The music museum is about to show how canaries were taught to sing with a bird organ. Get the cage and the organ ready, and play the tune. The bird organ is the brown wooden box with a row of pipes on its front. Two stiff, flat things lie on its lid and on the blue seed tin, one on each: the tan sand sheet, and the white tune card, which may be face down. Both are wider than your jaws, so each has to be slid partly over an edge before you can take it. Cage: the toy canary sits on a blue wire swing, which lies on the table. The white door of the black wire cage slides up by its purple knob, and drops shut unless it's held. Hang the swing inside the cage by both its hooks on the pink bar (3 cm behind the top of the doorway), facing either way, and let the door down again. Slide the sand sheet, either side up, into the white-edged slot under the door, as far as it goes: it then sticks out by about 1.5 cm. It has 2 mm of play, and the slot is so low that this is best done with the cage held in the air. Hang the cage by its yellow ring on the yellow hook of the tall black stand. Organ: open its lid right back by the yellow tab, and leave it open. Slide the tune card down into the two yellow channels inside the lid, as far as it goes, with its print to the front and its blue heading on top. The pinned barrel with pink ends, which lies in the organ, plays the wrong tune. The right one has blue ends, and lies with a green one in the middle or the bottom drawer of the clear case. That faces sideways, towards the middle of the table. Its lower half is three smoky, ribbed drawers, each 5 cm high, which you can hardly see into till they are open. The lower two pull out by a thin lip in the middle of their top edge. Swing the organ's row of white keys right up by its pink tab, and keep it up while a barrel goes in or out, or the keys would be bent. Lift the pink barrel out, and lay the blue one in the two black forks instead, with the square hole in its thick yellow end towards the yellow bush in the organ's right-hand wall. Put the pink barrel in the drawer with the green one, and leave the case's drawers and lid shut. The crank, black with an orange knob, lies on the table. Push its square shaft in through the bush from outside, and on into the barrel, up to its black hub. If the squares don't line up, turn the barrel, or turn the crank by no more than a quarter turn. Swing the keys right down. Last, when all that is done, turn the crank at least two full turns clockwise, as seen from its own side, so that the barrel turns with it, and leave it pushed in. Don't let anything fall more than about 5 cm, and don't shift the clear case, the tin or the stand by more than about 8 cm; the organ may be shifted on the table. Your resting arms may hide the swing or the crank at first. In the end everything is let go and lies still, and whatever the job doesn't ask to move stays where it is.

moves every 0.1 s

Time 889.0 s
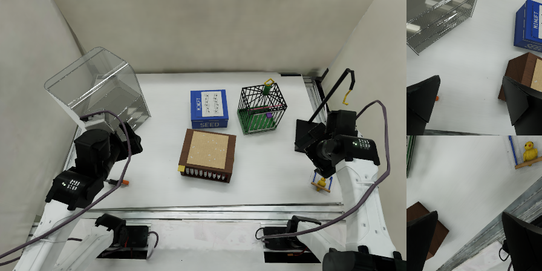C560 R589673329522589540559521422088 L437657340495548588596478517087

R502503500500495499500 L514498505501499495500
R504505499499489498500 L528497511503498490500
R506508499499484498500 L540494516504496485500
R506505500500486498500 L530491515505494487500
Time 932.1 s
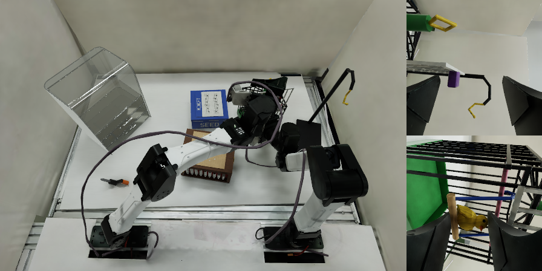C560 R562692387458524588494403524047 L564643379537509592502400509087

R500510497505501501500
R501509495504501500500
R502511496503501500500
R504511497
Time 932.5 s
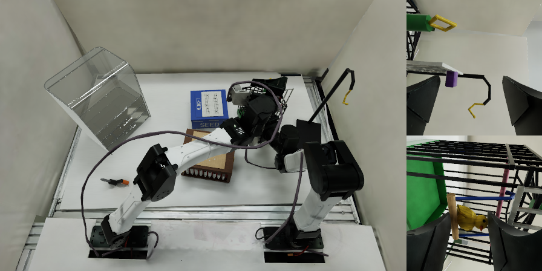C560 R562692387458520589495402519047 L564643379537509592502400509087

R504511497
R504511496
R502509496
R502510496
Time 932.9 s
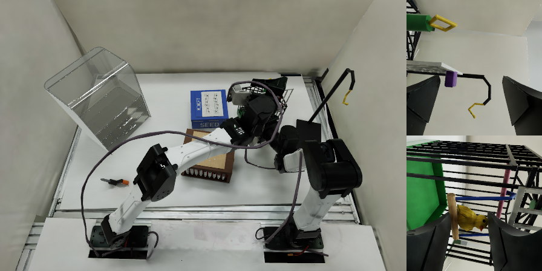C560 R562692388458519589495402518047 L564643379537509592502400509087

R502510496
R502510496
R502510495
R502508496
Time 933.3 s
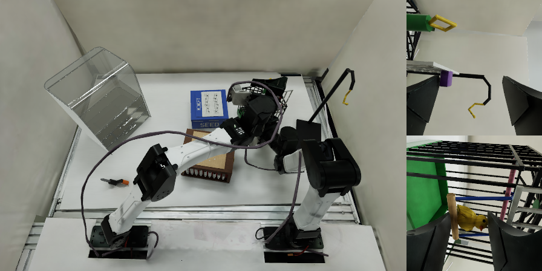C560 R562694387458519589495402519047 L564643379537509592502400509087

R502504498
R502503499
R502503499
R502503499
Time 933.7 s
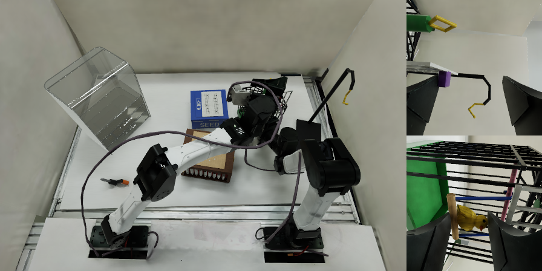C560 R562694387458519589495402518047 L564643379537509592502400509087

R501503499
R501503500
R501502500
R501503500
R501502500
R501502500
R501502500
R501502499500500500514
R501502499500500500514 L501499500
